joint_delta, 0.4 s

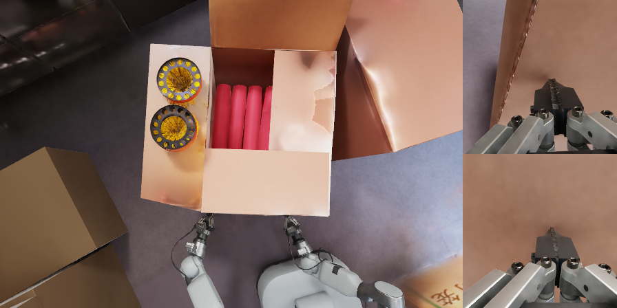R joints -47 89 -47 35 22 26 49, 478 38 406, 95 12 -29, 21 -93 31, 0. L joints 36 -53 7 -26 -57 -5 49, 583 399 481, 73 -48 -48, -32 -87 37, 0. Camera 723 268 1794, 8 -2 -100, -24 -97 0

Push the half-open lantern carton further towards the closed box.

R493510496485496507504500 L503500501508500497504500
